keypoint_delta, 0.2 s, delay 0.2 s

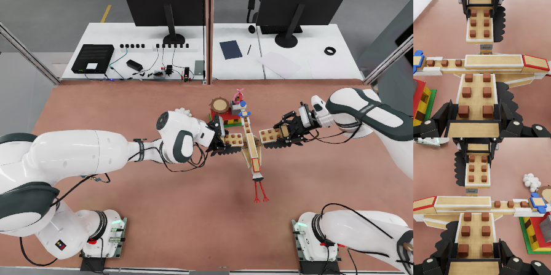R 330 745 391, -69 72 -1, -12 -9 99, 71. L 89 754 365, 70 70 14, 12 8 -99, 71. Camera 1046, -1 90 44, 100 1 0

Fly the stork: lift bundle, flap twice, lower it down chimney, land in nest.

R503499503499500539508507460 L507494497499494543507499464
